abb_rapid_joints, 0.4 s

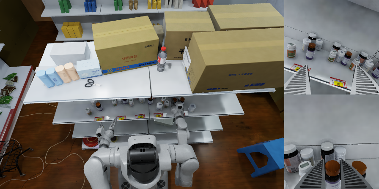R joints -77 -2 12 -138 7 -41 4, 546 -316 120, 94 -6 -34, -6 -100 0, 40. L joints 125 -17 -8 -164 -16 23 -12, 341 259 168, 93 1 -37, 13 -94 31, 119. Camera -159 4 1304, 55 -2 -84, -5 -100 -1
T_ROB_R: MoveAbsJ [-77.4,-2.2,12.0,-137.7,6.6,-41.0,3.9], vmax, fine, tool0;
T_ROB_R: g_MoveTo 39.6;
T_ROB_L: MoveAbsJ [125.3,-17.3,-7.7,-163.6,-16.4,23.5,-12.4], vmax, fine, tool0;
T_ROB_L: g_MoveTo 119.0;

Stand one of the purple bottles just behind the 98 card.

T_ROB_R: MoveAbsJ [-74.5,-2.0,11.4,-134.5,6.1,-40.7,3.0], vmax, fine, tool0;
T_ROB_R: g_MoveTo 32.7;
